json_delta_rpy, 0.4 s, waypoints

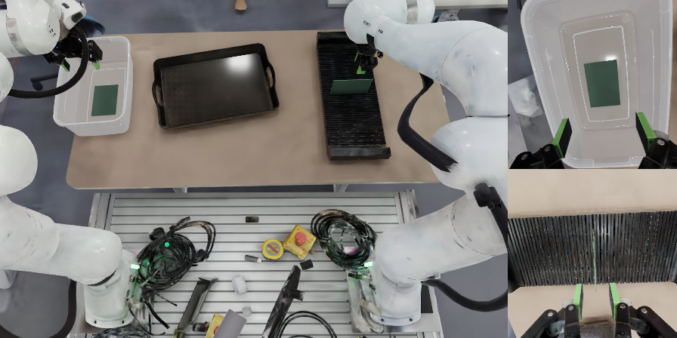R 540 -327 169, 0 2 -100, -100 -1 0, 35. L 546 484 170, 11 1 -99, 7 -100 0, 84. Camera -167 -26 1038, 40 1 -92, -1 -100 -2

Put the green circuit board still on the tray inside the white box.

{"done": true}
